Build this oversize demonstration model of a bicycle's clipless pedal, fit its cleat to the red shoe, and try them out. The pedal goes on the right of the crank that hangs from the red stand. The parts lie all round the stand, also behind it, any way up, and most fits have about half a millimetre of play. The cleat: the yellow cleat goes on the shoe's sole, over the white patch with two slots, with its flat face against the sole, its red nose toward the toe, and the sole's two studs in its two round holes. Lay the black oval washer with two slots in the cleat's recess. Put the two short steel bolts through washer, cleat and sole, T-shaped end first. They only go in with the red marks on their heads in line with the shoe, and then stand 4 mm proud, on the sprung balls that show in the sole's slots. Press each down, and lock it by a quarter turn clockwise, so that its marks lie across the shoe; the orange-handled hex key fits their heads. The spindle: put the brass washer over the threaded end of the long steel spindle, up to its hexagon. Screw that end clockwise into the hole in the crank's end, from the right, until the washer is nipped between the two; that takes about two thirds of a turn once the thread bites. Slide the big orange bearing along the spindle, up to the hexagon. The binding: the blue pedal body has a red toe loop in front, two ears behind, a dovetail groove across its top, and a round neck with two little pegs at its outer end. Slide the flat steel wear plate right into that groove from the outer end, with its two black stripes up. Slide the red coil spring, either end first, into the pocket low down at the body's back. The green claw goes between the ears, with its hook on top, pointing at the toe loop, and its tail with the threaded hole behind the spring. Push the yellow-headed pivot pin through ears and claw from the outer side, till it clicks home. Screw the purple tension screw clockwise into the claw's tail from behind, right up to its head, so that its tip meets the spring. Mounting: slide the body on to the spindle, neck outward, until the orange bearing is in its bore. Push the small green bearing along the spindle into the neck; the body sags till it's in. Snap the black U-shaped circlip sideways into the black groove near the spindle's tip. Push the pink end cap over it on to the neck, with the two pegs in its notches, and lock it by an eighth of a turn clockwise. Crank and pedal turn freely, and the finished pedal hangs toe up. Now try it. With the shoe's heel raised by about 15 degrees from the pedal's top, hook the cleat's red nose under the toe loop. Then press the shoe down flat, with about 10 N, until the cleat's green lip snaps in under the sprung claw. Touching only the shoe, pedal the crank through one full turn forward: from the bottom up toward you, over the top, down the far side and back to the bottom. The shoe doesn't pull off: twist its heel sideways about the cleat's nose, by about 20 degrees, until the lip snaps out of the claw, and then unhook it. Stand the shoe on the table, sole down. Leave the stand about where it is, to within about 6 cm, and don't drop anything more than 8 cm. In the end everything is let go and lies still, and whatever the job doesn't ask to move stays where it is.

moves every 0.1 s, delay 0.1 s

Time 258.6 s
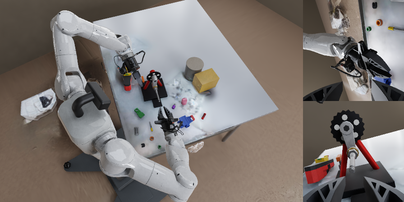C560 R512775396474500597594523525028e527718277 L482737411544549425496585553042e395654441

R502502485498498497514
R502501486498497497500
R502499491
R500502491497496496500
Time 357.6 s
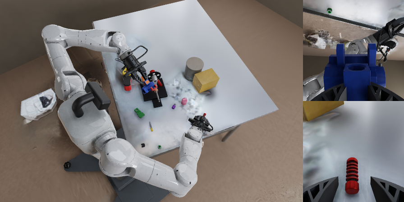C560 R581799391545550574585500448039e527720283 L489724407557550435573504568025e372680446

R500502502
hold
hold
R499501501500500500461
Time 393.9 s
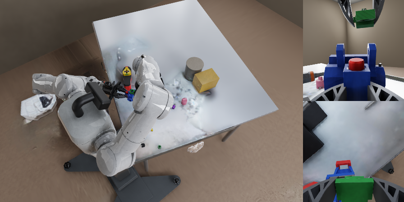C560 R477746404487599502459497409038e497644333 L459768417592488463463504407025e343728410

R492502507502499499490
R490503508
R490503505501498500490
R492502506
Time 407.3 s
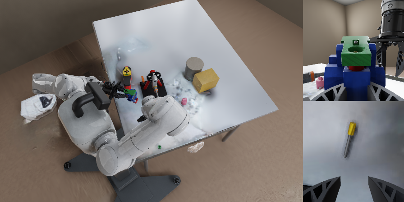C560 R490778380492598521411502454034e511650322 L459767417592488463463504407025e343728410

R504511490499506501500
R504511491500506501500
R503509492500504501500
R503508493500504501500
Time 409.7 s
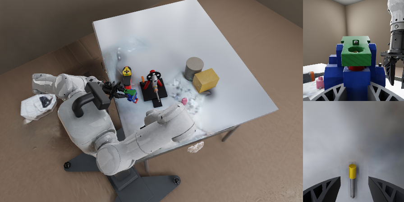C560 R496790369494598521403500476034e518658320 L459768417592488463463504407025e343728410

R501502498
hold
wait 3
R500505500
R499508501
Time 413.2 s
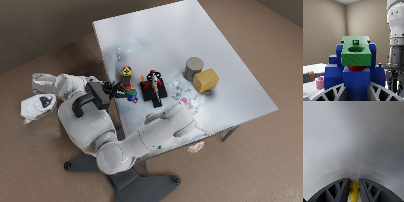C560 R496801370495597522403500476011e521667327 L459768417592488463463504407025e343728410

R500500500500500500490
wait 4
R500495501
R500490501
R497476502501501502490
R494465503501502503490
R491454507502504504490
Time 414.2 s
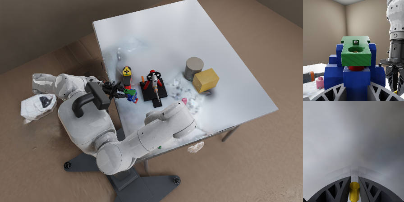C560 R495795371493597522403498477011e519662324 L459768417592488463463504407025e343728410

R488448509503506505490
R485446511504507506490
R482446512504507508490e481470467
R478454514504509510490e484478474
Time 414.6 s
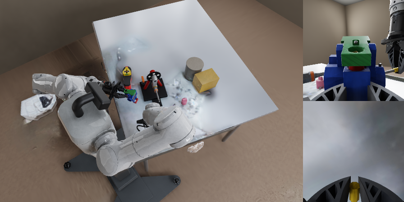C560 R489774374487596525401490486011e514650312 L459768417592488463463504407025e343728410

R477462515504511510490
R479478511503508509490
R485491509503505506491
R487497507502505506490
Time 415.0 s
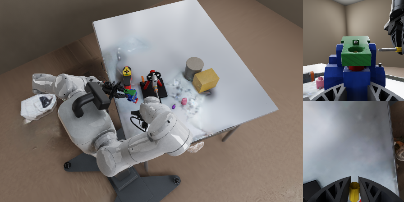C560 R481762379478592532403477499011e511644305 L459768417592488463463504407025e343728410

R487497507501505506491
R488497507501504505490
R488499507501504505490
R487500506501504505491
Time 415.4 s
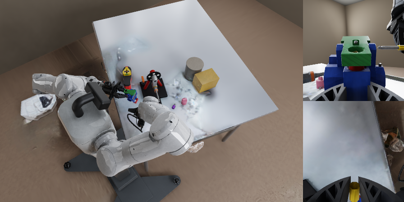C560 R476761382473589536405469505011e512646306 L459768417592488463463504407025e343728410

R486500506501504506490
R486500506501505506490
R487500506501505506490
R487501506501504505490
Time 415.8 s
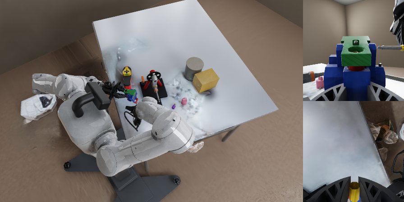C560 R471761384468586539409461511011e514648308 L459768417592488463463504407025e343728410

R486502507501504505490
R485502506501504506490
R486502505500503506491
R488502505500503505490
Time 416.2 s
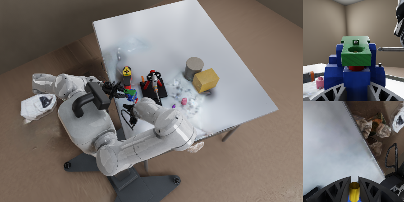C560 R465761387464583543413454516011e516651311 L459768417592488463463504407025e343728410

R491501506501503504490
R492500505501503504491
R491500504500502504491
R491500504500502503491
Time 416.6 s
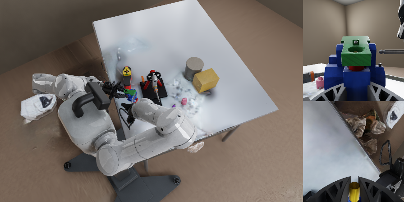C560 R462762389461580545417448520011e517653313 L459768417592488463463504407025e343728410

R493499505500502503491
R493499503500502503491
R494500503501502503491
R494500503
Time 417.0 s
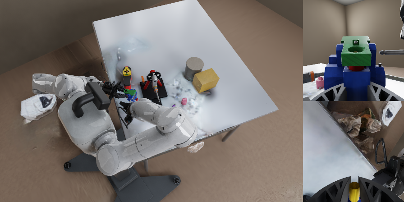C560 R459761391459578546420445523011e518654314 L459768417592488463463504407025e343728410

R494500502500501502491
R495500503
R496500502500501502491
R496500502
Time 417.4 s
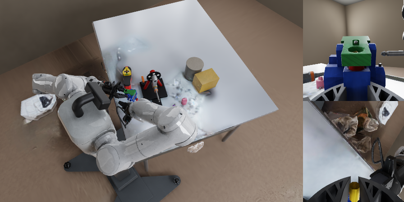C560 R457762391457577547422442524011e518656316 L459768417592488463463504407025e343728410

R497499502
R497499502500501501491
R497499502
R497499502500501502491
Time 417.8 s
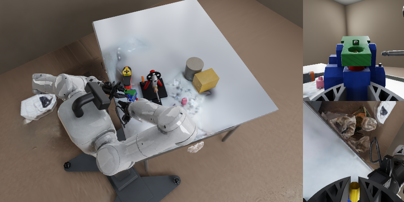C560 R456761392457577548423441525011e519656316 L459768417592488463463504407025e343728410

R497499502
R497499503501501501491
R497499503501501501491
R497499501500501502491
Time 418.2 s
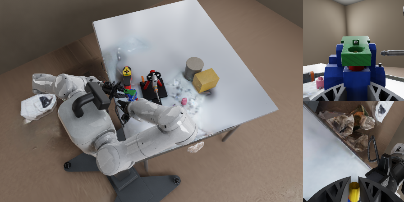C560 R455761393456576549424440525011e519657317 L459768417592488463463504407025e343728410

R496499501
R497499502
R498499501
hold
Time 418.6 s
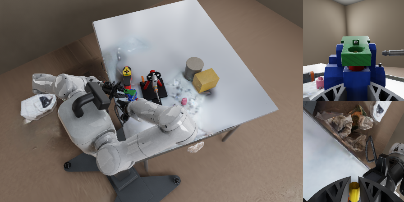C560 R454761393455575549426438526011e519657317 L459768417592488463463504407025e343728410

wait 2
R500499502500501500491
R501499503
R501499503
R501499503
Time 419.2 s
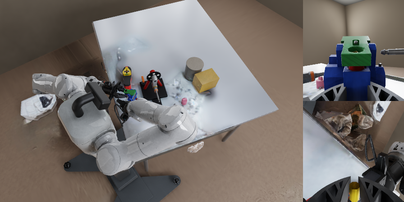C560 R454760394456575549426438527011e519657318 L459768417592488463463504407025e343728410

R501499502
R501500502
R501500503
R501500503
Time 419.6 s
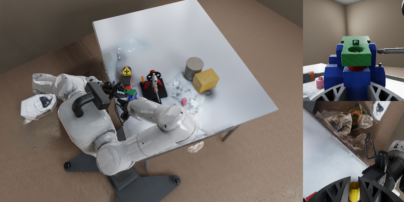C560 R454760395456575549426438527011e519657318 L459768417592488463463504407025e343728410

R501500503
R501500502
R501500502
R500500503
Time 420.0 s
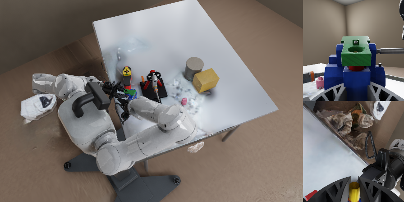C560 R455760396456575549426439527010e519657318 L459768417592488463463504407025e343728410

R500500503
R501500503
R501500503
R501500503
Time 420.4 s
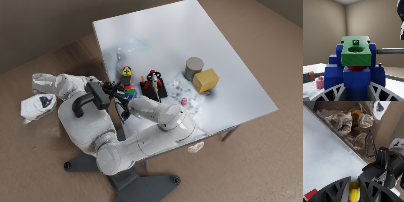C560 R455760397456575549426439527010e519658319 L459768417592488463463504407025e343728410

R501500502
R501500503
R501500503
R501500503
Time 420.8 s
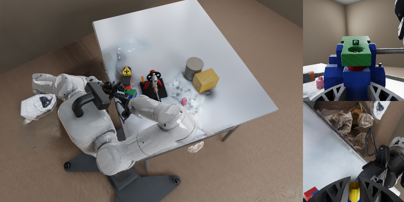C560 R455760398456575549426439527010e519658319 L459768417592488463463504407025e343728410

R501500503
R501500503
R501500503
R501500504
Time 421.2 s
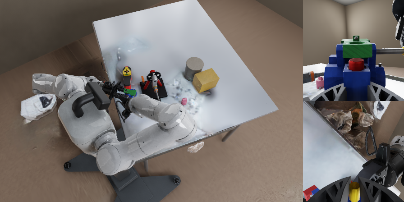C560 R456760399456575549426439527011e519658320 L459768417592488463463504407025e343728410

R501500503
R501500502
R501500503
R501500504
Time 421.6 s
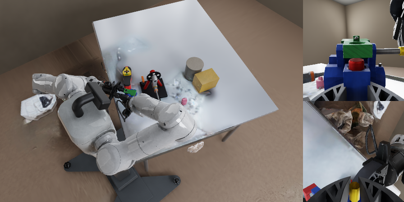C560 R456760400456575549426439527011e519658320 L459768417592488463463504407025e343728410

R501500503
R501500502
R501499502
R501500503
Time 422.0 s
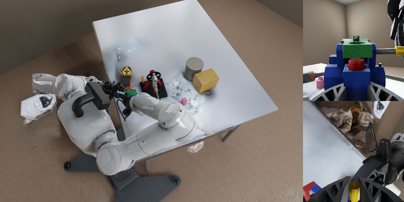C560 R456760401456575549426439527011e519658321 L459768417592488463463504407025e343728410

R502500504
R502500504
R501500503
R501500503
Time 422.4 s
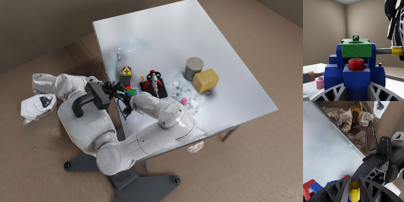C560 R457760402456575549426439527011e519658321 L459768417592488463463504407025e343728410

R501500503
R501500503
R501500503
R501500503
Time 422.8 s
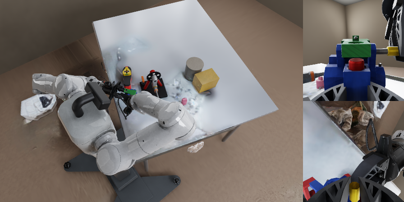C560 R457760404456575549426439527011e518659322 L459768417592488463463504407025e343728410

R501500502
R501500502
R501500503
R501500503
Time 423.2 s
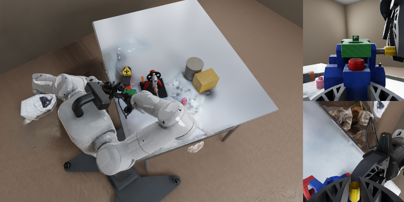C560 R458760404456575549426439527011e518659322 L459768417592488463463504407025e343728410

R501500503
R501500502
R501500502
R501500503
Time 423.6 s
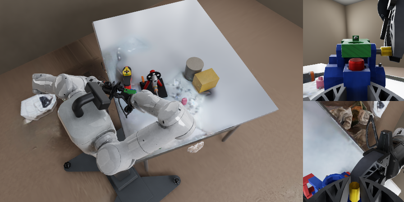C560 R458760405456575549426439527011e518659323 L459768417592488463463504407025e343728410

R501500503
R501500503
R502499503
R502499503
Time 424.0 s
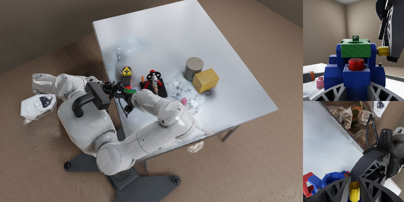C560 R458760406456575549426439527011e518659323 L459768417592488463463504407025e343728410

R502500504
R502500504
R501500502
hold
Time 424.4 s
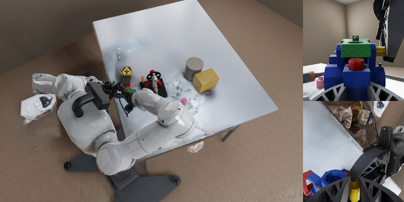C560 R459760407456575549426439527011e518659323 L459768417592488463463504407025e343728410

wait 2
R501500501501501500514
R501500501501501500510
R500500500500500500507
R499500498
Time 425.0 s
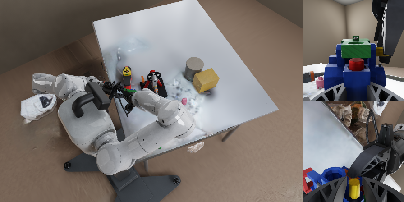C560 R459760408456575550426438527020e518659324 L459768417592488463463504407025e343728410

hold
hold
hold
hold
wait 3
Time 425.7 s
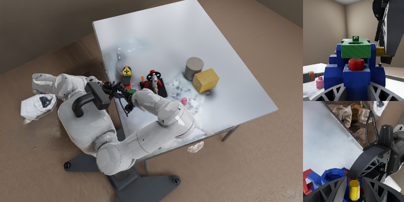C560 R459760407456575550426438527020e518659323 L459768417592488463463504407025e343728410

hold
R502497498
R504494496
R508487492
R511483488
R512480488
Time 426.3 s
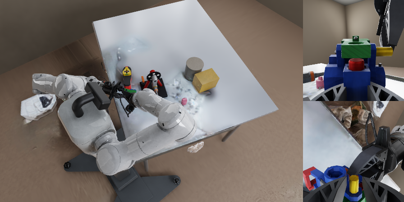C560 R461756405456575549426438527020e518657319 L459768417592488463463504407025e343728410

R512480488
R510485491
R507491494
R503496497
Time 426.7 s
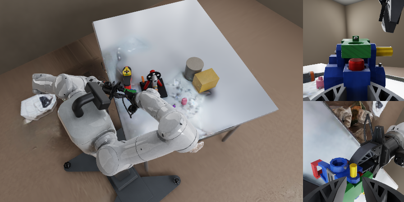C560 R465749400456575550426438526020e518653309 L459768417592488463463504407025e343728410

hold
hold
hold
R504503501502501500510
R508505501505502500510
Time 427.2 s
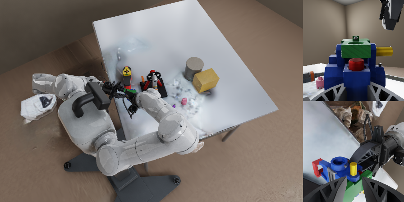C560 R466748400456574550426438526022e518653308 L459768417592488463463504407025e343728410

R511508501507502501506
R511509501507502501500
R512509501506503501500
R511508501506502501500
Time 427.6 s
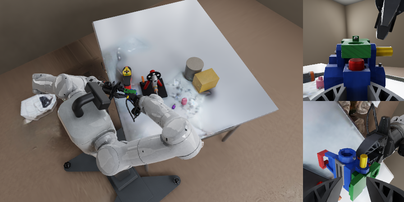C560 R470751401457569559427436522029e521657305 L459768417592488463463504407025e343728410

R511508501507502500500
R512509501507503500500
R511509500507502501500
R512509501507502501500
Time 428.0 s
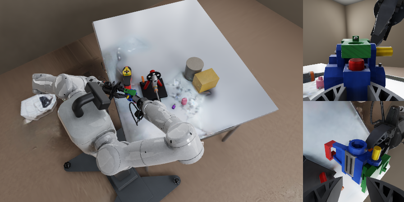C560 R475754402459562567427434517029e524662303 L459768417592488463463504407025e343728410

R511508501506502501500
R511508501506502501500
R513508502507503500500
R514509502507503500500
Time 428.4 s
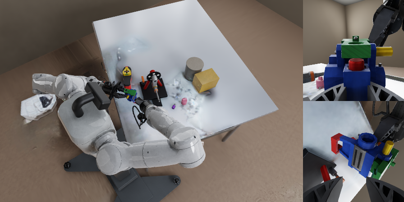C560 R479756402460556573428432513029e527666301 L459768417592488463463504407025e343728410

R512509501507502501500
R511508501505502501500
R512508501505503500500
R513508502507503500500
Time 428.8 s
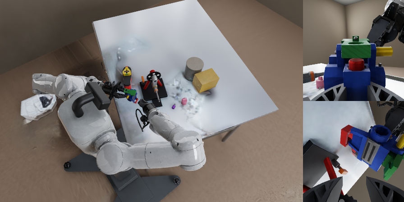C560 R484760403463548580429430508029e529673300 L459768417592488463463504407025e343728410

R512510501507502501500
R513510501507502500500
R512508501506502500500
R511508501506502500500
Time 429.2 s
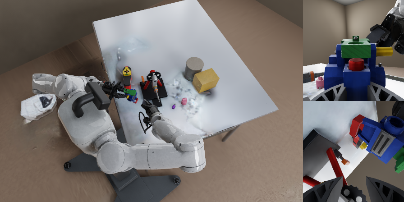C560 R489763404465539585429430503029e531679300 L459768417592488463463504407025e343728410

R512508502507502500500
R513510501507503501500
R514510501507503500500
R511508501506502500500
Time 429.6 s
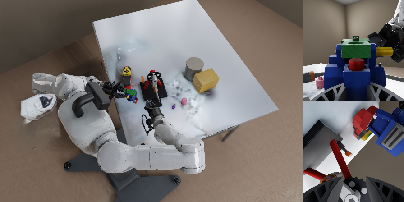C560 R494766404468530590429429498029e533686300 L459768417592488463463504407025e343728410

R511507502506502500500
R512507502507502500500
R512508501506502500500
R510507501506502500500
